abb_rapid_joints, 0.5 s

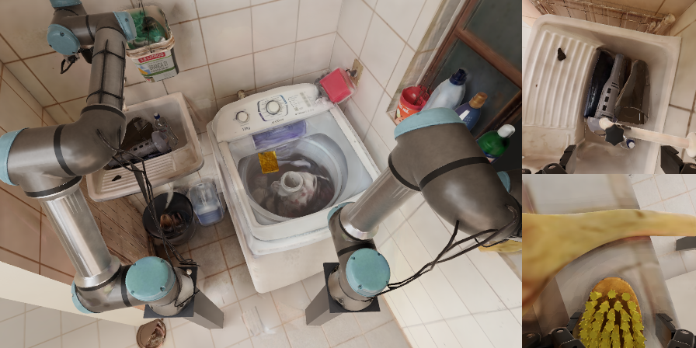R joints 7 -80 117 -132 -91 -83, 192 -792 5, 0 -9 -100, -1 100 -9, 79. L joints 98 -59 54 -84 -90 -293, 679 528 210, 0 0 -100, 86 52 0, 87. Camera -189 -21 962, 52 1 -85, -2 -100 -2
T_ROB_R: MoveAbsJ [6.9,-80.2,116.6,-131.5,-90.8,-83.0], vmax, fine, tool0;
T_ROB_R: g_MoveTo 78.5;
T_ROB_L: MoveAbsJ [97.7,-59.5,54.2,-84.5,-90.0,-293.2], vmax, fine, tool0;
T_ROB_L: g_MoveTo 86.8;

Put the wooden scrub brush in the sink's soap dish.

T_ROB_R: MoveAbsJ [6.9,-80.1,116.6,-131.6,-90.8,-82.5], vmax, fine, tool0;
T_ROB_R: g_MoveTo 37.3;
T_ROB_L: g_MoveTo 87.2;
